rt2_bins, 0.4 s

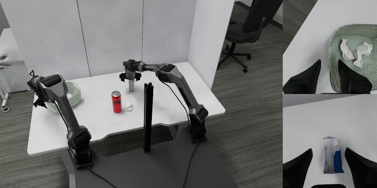R 478 -35 89, 50 -6 -86, -14 -99 -2, 76. L 374 490 82, 26 -2 -97, 55 -82 17, 38. Camera -672 180 1013, 72 -18 -67, -25 -97 0

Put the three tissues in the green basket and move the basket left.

0 72 142 185 126 130 150 12 117 104 193 146 116 101 53
